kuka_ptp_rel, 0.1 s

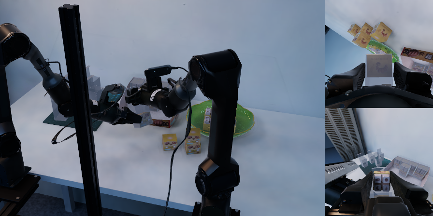R joints 41 91 -36 -10 -39 9, 308 15 199, 63 73 -26, 74 -67 -8, 42. L joints -39 96 -25 21 -44 -41, 260 8 122, 50 -75 -44, 58 66 -48, 47. Camera -732 -358 803, 82 23 -52, 26 -96 0

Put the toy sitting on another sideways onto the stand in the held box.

R: PTP_REL {A1 0.07, A2 0.46, A3 0.31, A4 0.21, A5 -0.76, A6 -0.22}
R: GRIP(31.9)
L: GRIP(36.6)
